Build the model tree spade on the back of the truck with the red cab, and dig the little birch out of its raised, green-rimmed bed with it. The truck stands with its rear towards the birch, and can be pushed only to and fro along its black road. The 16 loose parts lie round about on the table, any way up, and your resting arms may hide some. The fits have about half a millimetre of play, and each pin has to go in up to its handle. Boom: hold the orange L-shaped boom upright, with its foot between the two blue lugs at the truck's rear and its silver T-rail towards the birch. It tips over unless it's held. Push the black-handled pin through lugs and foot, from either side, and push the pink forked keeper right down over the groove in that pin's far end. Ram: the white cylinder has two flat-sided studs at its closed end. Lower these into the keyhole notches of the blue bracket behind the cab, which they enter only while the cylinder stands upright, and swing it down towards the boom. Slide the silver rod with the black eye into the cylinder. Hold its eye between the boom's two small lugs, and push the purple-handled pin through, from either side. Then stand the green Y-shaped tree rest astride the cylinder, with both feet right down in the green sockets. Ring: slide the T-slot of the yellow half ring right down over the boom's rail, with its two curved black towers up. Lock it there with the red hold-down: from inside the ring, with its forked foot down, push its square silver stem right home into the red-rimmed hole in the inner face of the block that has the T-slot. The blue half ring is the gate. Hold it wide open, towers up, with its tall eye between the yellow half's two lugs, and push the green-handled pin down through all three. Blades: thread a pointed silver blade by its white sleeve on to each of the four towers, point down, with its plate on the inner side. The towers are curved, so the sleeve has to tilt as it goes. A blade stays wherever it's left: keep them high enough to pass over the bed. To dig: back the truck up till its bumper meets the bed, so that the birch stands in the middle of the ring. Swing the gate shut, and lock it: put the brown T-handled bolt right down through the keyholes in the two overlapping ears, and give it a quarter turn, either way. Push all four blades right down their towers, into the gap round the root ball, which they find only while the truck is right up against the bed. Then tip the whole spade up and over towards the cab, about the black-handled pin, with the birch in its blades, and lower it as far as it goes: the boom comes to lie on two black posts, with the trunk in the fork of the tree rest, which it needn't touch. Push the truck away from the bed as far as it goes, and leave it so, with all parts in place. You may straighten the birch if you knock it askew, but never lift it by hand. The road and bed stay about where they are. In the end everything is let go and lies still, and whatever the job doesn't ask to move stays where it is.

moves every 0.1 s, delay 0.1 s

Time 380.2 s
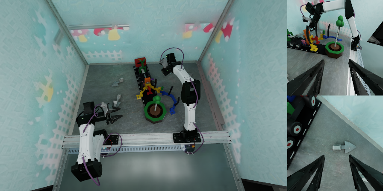C562 R547717430490584554580474555057 L460689320593521531534483408057

L500494500
L500494500
L500494500
L500494501
L500494501
R500509504 L500494501
R500518508 L500495500
R500526511499500500495 L500495500
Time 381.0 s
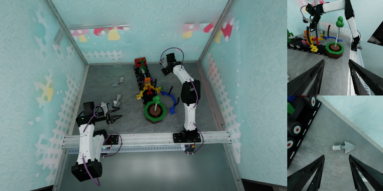C562 R547717430490583554580474555057 L460688320593521531534484407057

R499533512498499499495 L500495500
R499537510497499499500 L500495500
R499535510497499499500 L500495500
R499527510 L500495500
R499520510 L500495500
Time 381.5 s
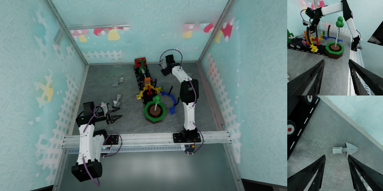C562 R547723433490584554580474555053 L460688320593521531534484407057

R499518510 L500495500
R499519510 L500495500
R499520509 L500496500
R499522509
R499523508
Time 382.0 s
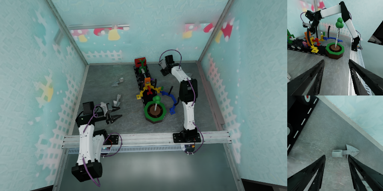C562 R546726435490583555580474555053 L460687320593521531534486407057

R499520507
R500517505
R500514504
R500513504
R500513504
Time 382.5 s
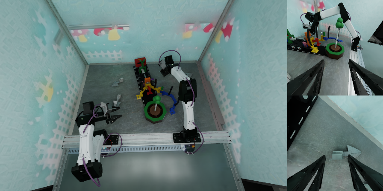C562 R546728436490583555580474555053 L460687320593521531534486407057

R500514503
R500514503
R500514503
R500514503
R500514503
R500514503
R500515503
R500515503
R500515503
R500515503
R500515503
R500515503
R500515503
R501514501
R501510500
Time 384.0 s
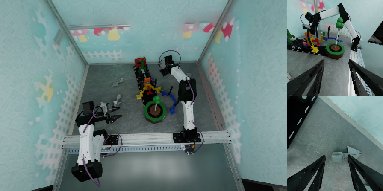C562 R546729437490583555580474555053 L460687320593521531534486407057

R501503500
R501498501
R501498501
R501498501
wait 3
R501500500500500500460
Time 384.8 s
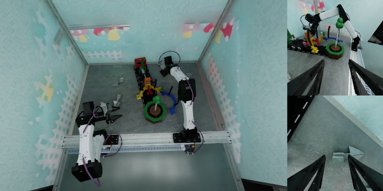C562 R546731437490584554579474555053 L460687320593521531534486407057

R501500499499500500460
R502500499499500500462
R501501499499500500476
R501501498499500500476
R501501498499500500476
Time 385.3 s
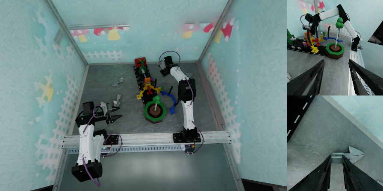C562 R546731438490584554579474555025 L460687320593521531534486407057

R501501498
R501500498
R501500498
R501501498
R501501498
R501501498
R501501498
R501500498
R501500498
R501501498
R501500498
R501501498
R501501498
R501501498
R501501498
R501501498
R501501498
R501500498
R501500498
R501501498
R501500498
R501500498
R501501498
R501500498
R501500498
R501487498499501501490 L498496511498501501500
R502474498 L497492521496502502500
R505460495499505506490 L495491532494502503500
R508449493500508510490 L494495537493503504500
R511446489499510514490 L495500536495503505500
R513437484500512517490 L495503534497503506500
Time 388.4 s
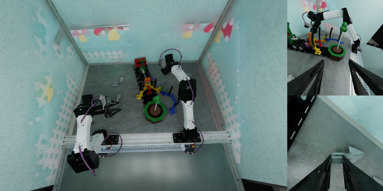C562 R547727437490585552580476555025 L459682328593521529534480408057

R511426485502513519490 L496507532497503507500
R508426484503513519490 L497509529498503508500
R506430481502513519490 L498511526498503508500
R505436478501513520490 L498513522498502508500
R505444477500512519490 L498512517499502507500
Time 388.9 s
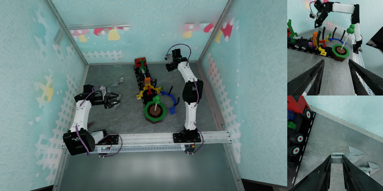C562 R553709432482584552591493542025 L456682343594525524531474408057

R506444474500513520490 L499511514499502507500
R506445471499514520490 L499511513499502506500
R504452471499513519490 L500511509499502506500
R503455468498513520490 L500510505500502505500
R503458466497513521490 L501509502500501505500
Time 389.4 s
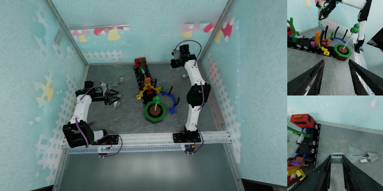C562 R557692424475579555596511527025 L456683348593527523530473409057

R503463468496512519490 L501508500500501505500
R503462466497512520490 L501508500500501505500
R502461464497512521490 L501508499500501505500
R500466465497511519490 L501508499500501505500
R499463463497512520490 L501508500500501505500
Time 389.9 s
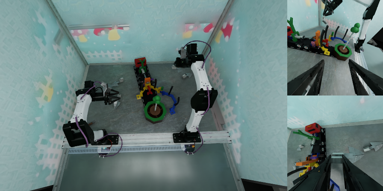C562 R560681414468576557594531512025 L456684349593528522530473408057

R498463461497512521490 L501508500500501505500
R498470464496511519490 L501508499500501504500
R498470461496511520490 L501508499500501504500
R497471460496512521490 L501508499500501504500
R496477462496510520490 L501508499499501504500
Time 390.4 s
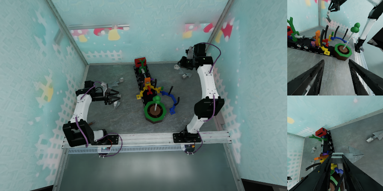C562 R561669403462571560588548498025 L456684349593528522530473408057

R495476459496511521490 L501508499499501504500
R494475458497511522490 L501507499499501504500
R494480462497510520490 L501506500500501504500
R493480460498510521490 L501506500500501503500
R492481458498510522490 L500506500500501503500
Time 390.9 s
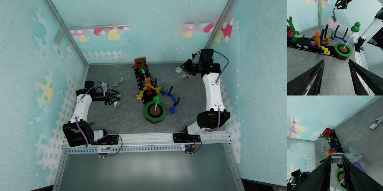C562 R561662388457565563575564485025 L456684349593529522530474408057

R491486462498509520490 L500506500500500503500
R490486462500509521490 L500506500500500503500
R489488461501509521490 L500505500500500503500
R490493464501508520490 L500506500499500503500
R489496464503508520490 L500506500499500503500
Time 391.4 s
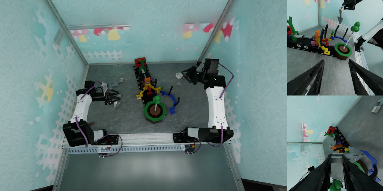C562 R559659372453558566558577473025 L456684349593529522530474408057

R488500465506507521490 L500506500499500503500
R487506465506507521490 L500505500499500503500
R489512468509505519490 L500505500499500503500
R490514474513503517490 L500505500
R491516482513502514490 L501504500
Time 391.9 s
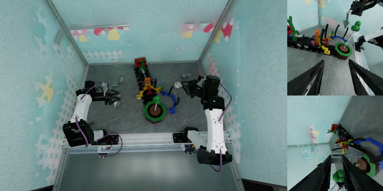C562 R556663357450547572540587471025 L456684349593530522530474408057

R494516489513500510490 L501504499
R496510496513499507490 L501504499
R498510499511498505490 L500503500
R498507499510498504490 L500503500
R498503500509498503490 L500503500
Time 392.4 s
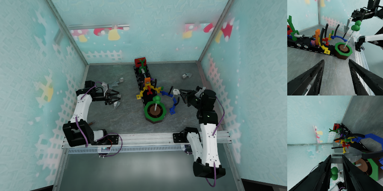C562 R555673349448534578530593479025 L456685348593530522530474408057

R498503500508498502490 L500503500
R499503500506498502490 L501503500
R500504500505498502490 L501503500
R500503500505498502490 L501502500
R499504500505497501490 L500502500
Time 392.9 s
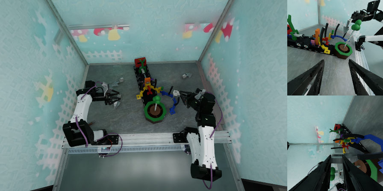C562 R556676349448530580528595484025 L456685348593531522530474408057

R499504500505497501490
R498502500505497501490
R497500500504497500490
R497498500504497500490
R497497501504497500490
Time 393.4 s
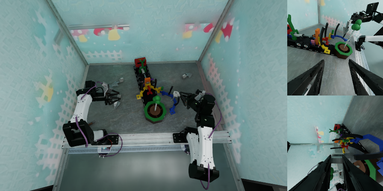C562 R557678348447528580527595484025 L456685348592531522530474408057

R497497501504497500490
R497497501504498500490
R498497501504498499490
R498497501504498499490
R498497501504498499490
R498497501504498500490
R498498501504498500490
R498498501504498500490
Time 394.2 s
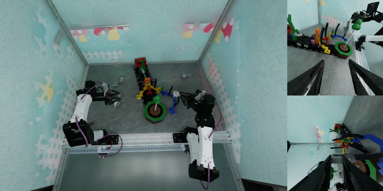C562 R556678348446528580527595485025 L456685349592532522530475408057

R498499501503498500490
R498499501
hold
hold
hold
R501502500
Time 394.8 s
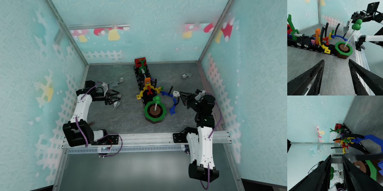C562 R556678348446527580527595486025 L456685349592532522530475408057

R504504499
R506506498
R506506496501499499490
R504507495
R504507495
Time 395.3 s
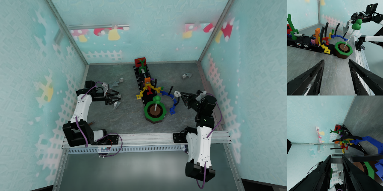C562 R559679349447526581527595487025 L456686348592532522530474408057

R502509495499497500490
R502510495498497500490
R501511494497497500490
R501512495496497501490
R499511496496498501490
